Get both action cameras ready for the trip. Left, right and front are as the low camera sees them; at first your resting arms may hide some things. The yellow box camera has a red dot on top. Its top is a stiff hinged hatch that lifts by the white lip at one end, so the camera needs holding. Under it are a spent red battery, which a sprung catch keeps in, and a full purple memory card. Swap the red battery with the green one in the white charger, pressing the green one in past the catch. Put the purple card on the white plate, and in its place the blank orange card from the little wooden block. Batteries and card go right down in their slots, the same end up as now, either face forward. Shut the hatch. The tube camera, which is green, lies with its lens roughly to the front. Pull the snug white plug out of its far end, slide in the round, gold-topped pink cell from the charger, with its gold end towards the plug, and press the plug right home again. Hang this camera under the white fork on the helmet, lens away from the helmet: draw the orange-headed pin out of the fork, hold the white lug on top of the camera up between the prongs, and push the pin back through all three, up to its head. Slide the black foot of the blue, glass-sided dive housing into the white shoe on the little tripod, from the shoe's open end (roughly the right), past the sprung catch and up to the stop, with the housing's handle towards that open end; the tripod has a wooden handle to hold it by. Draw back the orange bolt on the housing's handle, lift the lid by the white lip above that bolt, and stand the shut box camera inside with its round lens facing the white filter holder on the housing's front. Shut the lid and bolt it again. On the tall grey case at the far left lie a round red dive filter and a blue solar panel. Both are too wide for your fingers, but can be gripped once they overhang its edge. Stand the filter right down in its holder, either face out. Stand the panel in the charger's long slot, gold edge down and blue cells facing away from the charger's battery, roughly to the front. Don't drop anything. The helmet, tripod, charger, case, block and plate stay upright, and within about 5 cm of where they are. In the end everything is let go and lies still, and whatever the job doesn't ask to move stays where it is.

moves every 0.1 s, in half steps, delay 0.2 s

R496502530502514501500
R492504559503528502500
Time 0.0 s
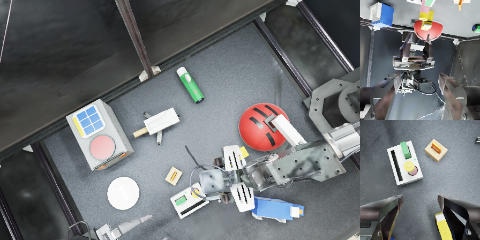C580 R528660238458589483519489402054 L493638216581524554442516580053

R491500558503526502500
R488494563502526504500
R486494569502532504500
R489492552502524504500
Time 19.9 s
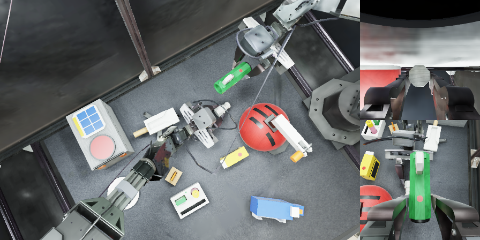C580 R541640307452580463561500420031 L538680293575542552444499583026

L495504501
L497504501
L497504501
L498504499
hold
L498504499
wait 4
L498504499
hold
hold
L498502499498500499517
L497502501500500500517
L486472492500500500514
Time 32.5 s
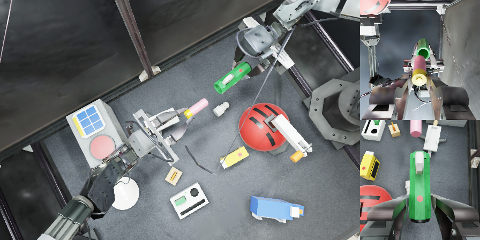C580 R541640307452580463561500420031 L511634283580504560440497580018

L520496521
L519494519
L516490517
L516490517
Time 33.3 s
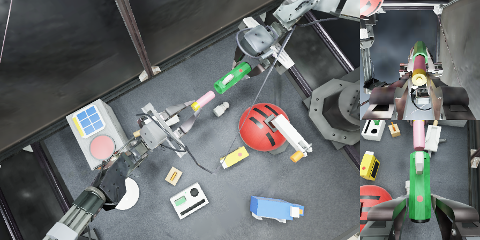C580 R541640307452580463561500420031 L516635288579504562438497579018

L505486508
L503486507
L501484505
L504482505
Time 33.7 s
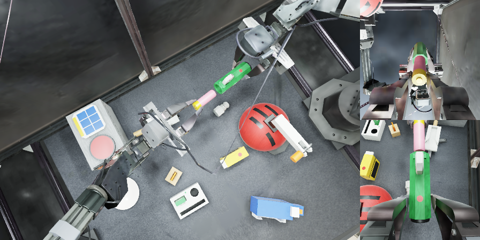C580 R541640307452580463561500420031 L517636288578504562438497579018

L501486505
L501490503
L502494501
hold
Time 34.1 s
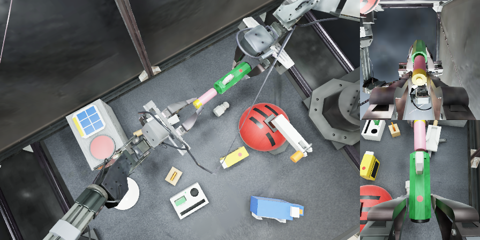C580 R541640307452580463561500420031 L517634289578502562438496578018

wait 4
L504502500
L510502503501498498490
L506502506
hold
L504500505
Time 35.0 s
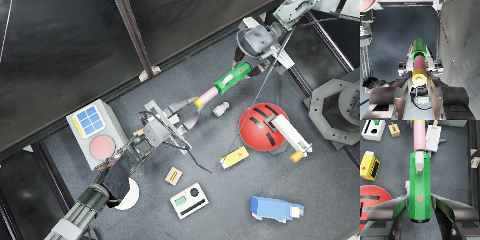C580 R541640307452580463561500420031 L518634289578501562438496578018

L506500509
L511500509
L512504512
L508502510
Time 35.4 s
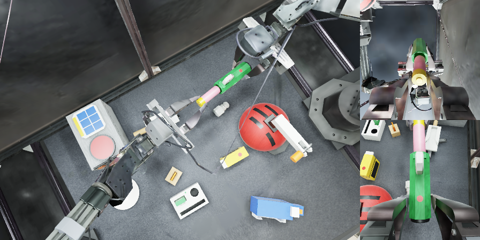C580 R541640307452580463561500420031 L519634290578500563437496578018

L508500510
L510504511
L512504512
L513502510
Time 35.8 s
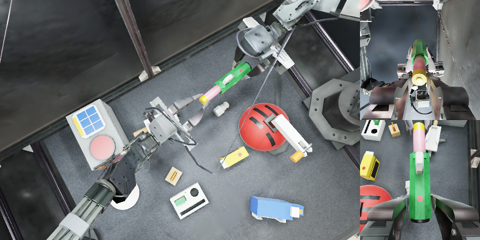C580 R541640307452580463561500420031 L521634291578500563437496578018

L506500509
L509502508
L510502511
L512502512
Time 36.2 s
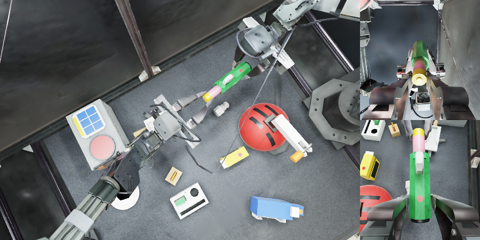C580 R541640308452580463561500420031 L523635293578500563437496578018

L512502512
L509502508
L508502510
L511500509
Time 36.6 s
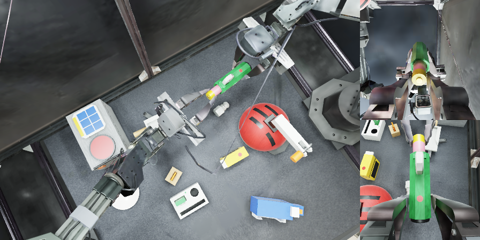C580 R541640308452580463561500420031 L525635295578500563437496578018

L513500510
L512500512
L506500509
L504498505
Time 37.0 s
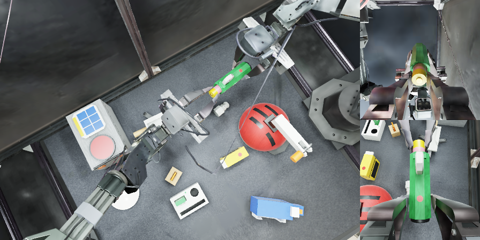C580 R541640308452580463561500420031 L527635296578500563437496578018

hold
hold
L499496502
hold
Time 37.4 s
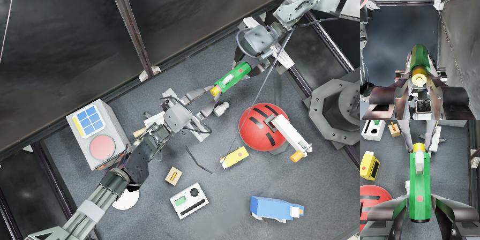C580 R541640308452580463561500420031 L528636297578501563437496578018

L494498506500500500525
L488500509500498500525
L473494495502498501519
L458492481
L449488472
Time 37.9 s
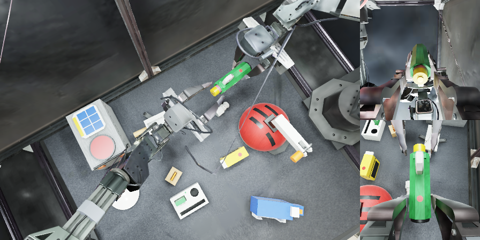C580 R541640308452580463561500420031 L528636297578501563438496578040

L448486470
L470462480497500505500
L490442489492500509500
L510482492488500512505
